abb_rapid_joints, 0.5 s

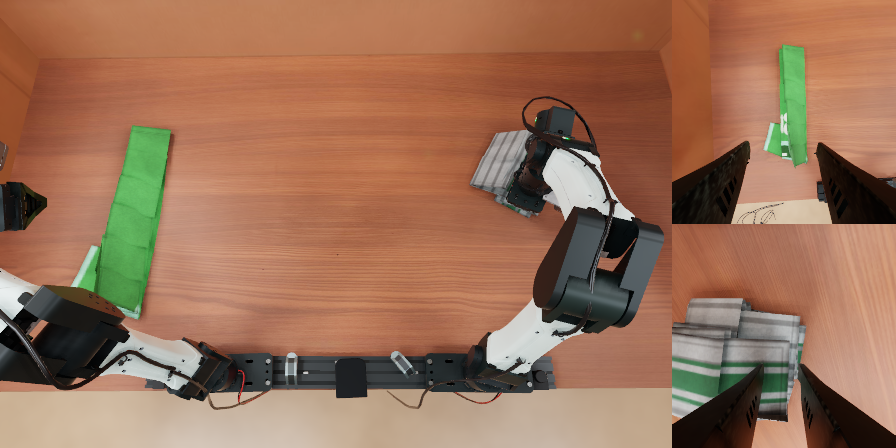R joints -14 108 72 -44 11 100, 356 -376 60, 12 -23 -97, -88 42 -21, 37. L joints 55 105 119 -90 23 57, 257 513 288, 45 -4 -89, -7 -100 1, 62. Camera 12 12 890, 32 1 -95, 0 -100 -1
T_ROB_R: MoveAbsJ [-14.3,107.7,72.0,-44.1,10.6,100.4], vmax, fine, tool0;
T_ROB_R: g_MoveTo 36.7;
T_ROB_L: MoveAbsJ [54.6,105.1,118.7,-90.4,23.0,57.2], vmax, fine, tool0;
T_ROB_L: g_MoveTo 62.4;

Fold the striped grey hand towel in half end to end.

T_ROB_R: MoveAbsJ [-14.3,107.3,71.9,-44.1,10.6,100.4], vmax, fine, tool0;
T_ROB_R: g_MoveTo 0.0;
T_ROB_L: g_MoveTo 62.0;
